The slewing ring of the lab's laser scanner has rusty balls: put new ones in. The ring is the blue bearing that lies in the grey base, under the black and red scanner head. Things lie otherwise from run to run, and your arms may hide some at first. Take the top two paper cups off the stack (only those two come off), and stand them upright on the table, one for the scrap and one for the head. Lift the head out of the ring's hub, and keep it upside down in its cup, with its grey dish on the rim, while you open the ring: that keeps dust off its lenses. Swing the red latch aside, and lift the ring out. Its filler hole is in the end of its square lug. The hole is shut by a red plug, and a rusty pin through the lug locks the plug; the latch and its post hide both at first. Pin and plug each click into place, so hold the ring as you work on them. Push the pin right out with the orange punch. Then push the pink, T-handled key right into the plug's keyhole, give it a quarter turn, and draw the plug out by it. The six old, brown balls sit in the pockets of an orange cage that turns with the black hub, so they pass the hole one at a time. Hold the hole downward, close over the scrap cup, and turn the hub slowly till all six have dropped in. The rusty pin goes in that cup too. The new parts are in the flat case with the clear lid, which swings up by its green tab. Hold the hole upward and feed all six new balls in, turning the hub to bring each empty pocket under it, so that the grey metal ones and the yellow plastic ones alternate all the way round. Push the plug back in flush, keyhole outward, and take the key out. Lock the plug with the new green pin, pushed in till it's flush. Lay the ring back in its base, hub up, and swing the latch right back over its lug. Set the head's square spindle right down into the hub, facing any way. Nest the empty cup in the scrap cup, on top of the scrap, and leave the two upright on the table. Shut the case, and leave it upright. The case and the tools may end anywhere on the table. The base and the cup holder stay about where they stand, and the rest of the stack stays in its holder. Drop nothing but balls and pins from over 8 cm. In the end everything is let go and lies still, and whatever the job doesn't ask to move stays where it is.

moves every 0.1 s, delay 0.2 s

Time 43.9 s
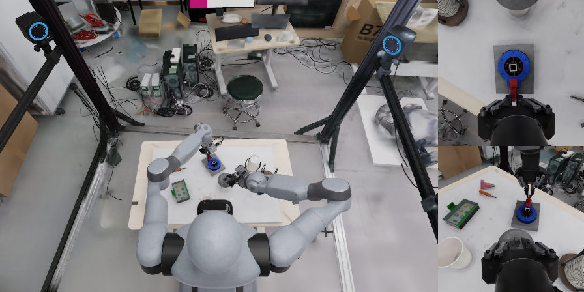C557 R507838412452576545569501572028e617740346 L481852459504599513419511443009e433755373

L500501499496476492500
L501501499495473490500
L501501499494471490500
L501501499494471489500
L501501499495472488500
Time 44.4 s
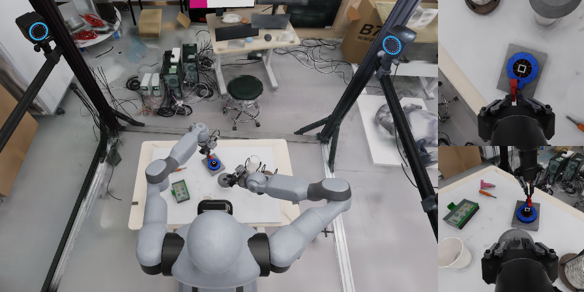C557 R507838412452576545569501572028e617740346 L481852458513599510450515414010e430758371

L501501499497473487500
L501501499498473486500
L502501499499474485500
L502501499499474484500
L502501498500474484500
